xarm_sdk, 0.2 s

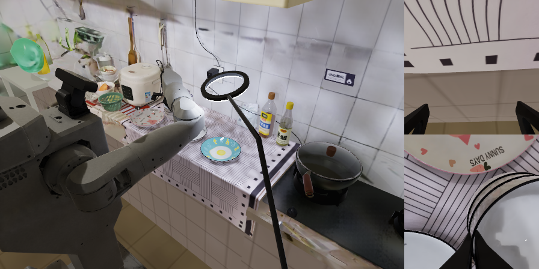R 687 185 90, 13 9 -99, 83 54 16, 3. L 429 290 -217, 87 9 -48, 1 -99 -16, 89. Base. Camera -220 -810 838, 63 54 -56, 65 -76 0
right.set_servo_cartesian([687.4, 185.0, 89.7, 170.9, -0.4, 123.2])
right.set_gripper_position(29)
left.set_servo_cartesian([428.6, 289.6, -217.4, -161.1, -59.4, -15.6])
left.set_gripper_position(841)
base.move(0.0, 0.0, 0.0)

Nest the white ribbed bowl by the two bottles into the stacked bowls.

right.set_servo_cartesian([688.9, 184.5, 87.0, 170.5, -0.4, 122.8])
right.set_gripper_position(0)
